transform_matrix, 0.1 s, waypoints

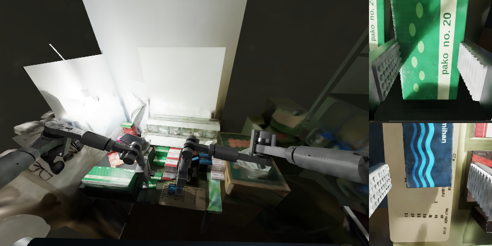R 396 39 109, 8 15 -99, 100 -7 7, 68. L 422 229 79, -1 0 -100, -100 -7 1, 47. Base. Camera 55 -2 804, 81 2 -58, 2 -100 0
right matrix: 0.055 0.995 0.079 0.396 0.987 -0.066 0.147 0.039 0.152 0.070 -0.986 0.109; gripper: 0.068
left matrix: 0.066 -0.998 -0.014 0.422 -0.998 -0.066 0.002 0.229 -0.003 0.014 -1.000 0.079; gripper: 0.047
base: 0.000 0.000 0.000

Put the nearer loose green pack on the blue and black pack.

right matrix: 0.052 0.996 0.073 0.396 0.988 -0.062 0.140 0.032 0.143 0.065 -0.988 0.109; gripper: 0.062
left matrix: 0.083 -0.997 -0.005 0.423 -0.997 -0.083 -0.003 0.226 0.002 0.006 -1.000 0.085; gripper: 0.045
